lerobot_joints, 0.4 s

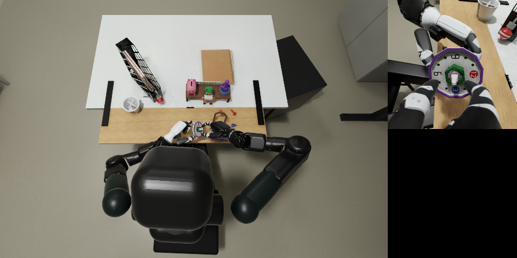R joints -70 -57 94 -31 44 28 -23, 364 -76 139, 6 78 -62, 99 1 10, 33, tips 7 45 211, 14 92 203, -3 55 138, -25 64 135, -47 75 136. L joints -30 26 -60 -8 5 9 24, 371 -48 117, -2 -100 6, 98 -1 20, 37, tips 7 47 189, 16 136 186, 25 88 133, 47 96 126, 69 107 120. Camera 31 -35 1120, 32 0 -95, 4 -100 1
{"right_j1.pos": -70.1, "right_j2.pos": -57.0, "right_j3.pos": 93.7, "right_j4.pos": -31.3, "right_j5.pos": 43.5, "right_j6.pos": 27.6, "right_j7.pos": -22.9, "right_grip.pos": 34, "right_thumb_x.pos": 7.5, "right_thumb_y.pos": 44.8, "right_thumb_z.pos": 210.8, "right_index_x.pos": 13.9, "right_index_y.pos": 92.3, "right_index_z.pos": 203.0, "right_middle_x.pos": -2.5, "right_middle_y.pos": 54.6, "right_middle_z.pos": 137.7, "right_ring_x.pos": -25.3, "right_ring_y.pos": 63.6, "right_ring_z.pos": 135.3, "right_little_x.pos": -47.3, "right_little_y.pos": 75.0, "right_little_z.pos": 135.5, "left_j1.pos": -30.3, "left_j2.pos": 25.9, "left_j3.pos": -59.5, "left_j4.pos": -8.3, "left_j5.pos": 4.8, "left_j6.pos": 9.2, "left_j7.pos": 24.2, "left_grip.pos": 39, "left_thumb_x.pos": 7.0, "left_thumb_y.pos": 46.7, "left_thumb_z.pos": 188.7, "left_index_x.pos": 16.0, "left_index_y.pos": 136.1, "left_index_z.pos": 185.5, "left_middle_x.pos": 25.2, "left_middle_y.pos": 88.3, "left_middle_z.pos": 133.3, "left_ring_x.pos": 47.0, "left_ring_y.pos": 95.6, "left_ring_z.pos": 126.1, "left_little_x.pos": 68.8, "left_little_y.pos": 106.5, "left_little_z.pos": 120.3}

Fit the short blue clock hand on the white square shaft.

{"right_j1.pos": -76.4, "right_j2.pos": -67.1, "right_j3.pos": 101.1, "right_j4.pos": -28.4, "right_j5.pos": 41.8, "right_j6.pos": 16.1, "right_j7.pos": -16.3, "right_grip.pos": 43, "right_thumb_x.pos": 7.4, "right_thumb_y.pos": 45.5, "right_thumb_z.pos": 210.8, "right_index_x.pos": 13.8, "right_index_y.pos": 91.9, "right_index_z.pos": 202.9, "right_middle_x.pos": -2.5, "right_middle_y.pos": 54.6, "right_middle_z.pos": 137.7, "right_ring_x.pos": -25.3, "right_ring_y.pos": 63.6, "right_ring_z.pos": 135.3, "right_little_x.pos": -47.3, "right_little_y.pos": 75.0, "right_little_z.pos": 135.5, "left_j1.pos": -30.3, "left_j2.pos": 25.9, "left_j3.pos": -59.5, "left_j4.pos": -8.3, "left_j5.pos": 4.8, "left_j6.pos": 9.2, "left_j7.pos": 24.2, "left_grip.pos": 0, "left_thumb_x.pos": 6.9, "left_thumb_y.pos": 46.1, "left_thumb_z.pos": 188.4, "left_index_x.pos": 16.0, "left_index_y.pos": 135.9, "left_index_z.pos": 185.5, "left_middle_x.pos": 25.2, "left_middle_y.pos": 88.3, "left_middle_z.pos": 133.3, "left_ring_x.pos": 47.0, "left_ring_y.pos": 95.6, "left_ring_z.pos": 126.1, "left_little_x.pos": 68.8, "left_little_y.pos": 106.5, "left_little_z.pos": 120.3}
